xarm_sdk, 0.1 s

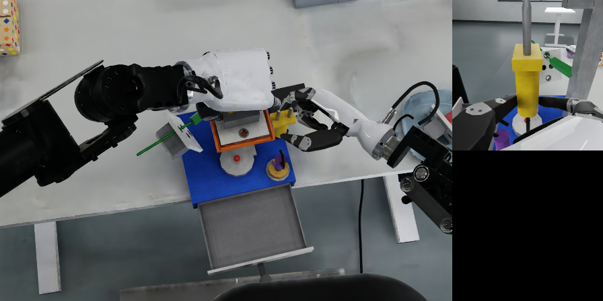R 427 -69 180, -18 97 -15, 98 18 0, 21, tips -15 123 191, -16 172 200, -26 128 150, -48 134 144, -69 139 137. L 414 -1 304, -19 -5 -98, 19 -98 2, 51, tips 57 120 194, 59 192 202, 60 136 146, 80 139 136, 101 145 128. Camera 95 35 1181, 29 -1 -96, -5 -100 0
right.set_servo_cartesian([427.3, -68.8, 180.5, 178.7, -81.6, 101.9])
right.set_gripper_position(183)
right.move_thumb(-15.0, 123.3, 191.2)
right.move_index(-16.3, 171.8, 200.3)
right.move_middle(-26.3, 127.7, 149.8)
right.move_ring(-47.8, 134.2, 143.6)
right.move_little(-68.8, 139.5, 137.5)
left.set_servo_cartesian([413.5, -0.6, 303.5, 178.9, 11.4, 10.6])
left.set_gripper_position(447)
left.move_thumb(57.4, 119.8, 193.6)
left.move_index(59.4, 192.1, 201.7)
left.move_middle(59.8, 135.5, 146.3)
left.move_ring(79.8, 139.4, 136.4)
left.move_little(100.7, 144.7, 128.5)

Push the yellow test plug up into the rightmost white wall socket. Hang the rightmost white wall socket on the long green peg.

right.set_servo_cartesian([428.1, -64.8, 179.0, 177.6, -81.6, 102.7])
right.set_gripper_position(17)
right.move_thumb(-15.0, 123.2, 191.2)
right.move_index(-16.3, 171.7, 200.3)
left.set_servo_cartesian([410.7, 2.3, 296.7, 180.2, 11.9, 10.7])
left.set_gripper_position(301)
left.move_thumb(57.4, 119.5, 193.6)
left.move_index(59.5, 191.9, 201.7)
